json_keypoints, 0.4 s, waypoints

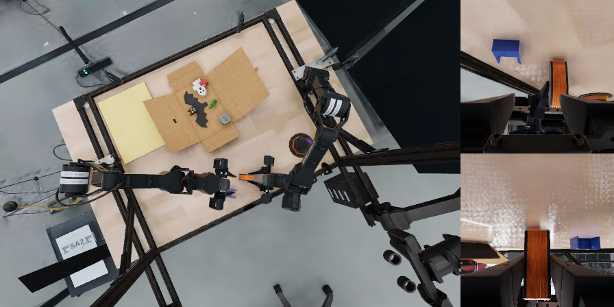R -260 -58 36, 45 76 -48, -86 50 -1, 25. L -251 21 76, -41 -64 -64, 85 -52 -3, 55. Camera -201 4 871, 8 -3 -100, -43 -90 -1
{"right": {"points": [-314.2, -148.7, 93.5, -241.0, -69.4, 36.4, -279.8, -46.7, 35.9]}, "left": {"points": [-201.3, 98.6, 153.6, -218.5, 1.7, 75.3, -282.9, 40.7, 77.5]}}

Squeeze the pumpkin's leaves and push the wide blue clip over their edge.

{"right": {"points": [-314.2, -148.7, 93.5, -251.8, -63.1, 36.3, -269.1, -53.0, 36.1]}, "left": {"points": [-241.5, 117.3, 133.5, -252.5, 30.4, 43.2, -316.9, 70.1, 44.5]}}
